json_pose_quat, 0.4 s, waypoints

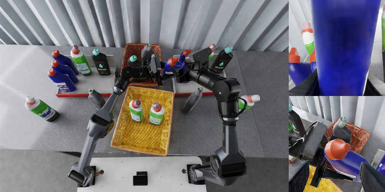R 393 -167 379, 73 48 -49, 50 -86 -8, 64. L 468 -158 239, 19 -97 -12, -96 -15 -25, 43. Camera -4 -8 926, 44 -1 -90, -2 -100 1
{"right": {"position": [0.393, -0.167, 0.379], "rotation": [0.167, -0.838, -0.206, -0.477], "gripper": 0.064}, "left": {"position": [0.468, -0.158, 0.239], "rotation": [0.355, 0.513, -0.545, 0.560], "gripper": 0.043}}

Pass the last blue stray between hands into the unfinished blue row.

{"right": {"position": [0.436, -0.141, 0.349], "rotation": [0.159, -0.837, -0.203, -0.483], "gripper": 0.065}, "left": {"position": [0.469, -0.158, 0.236], "rotation": [0.354, 0.516, -0.546, 0.557], "gripper": 0.000}}
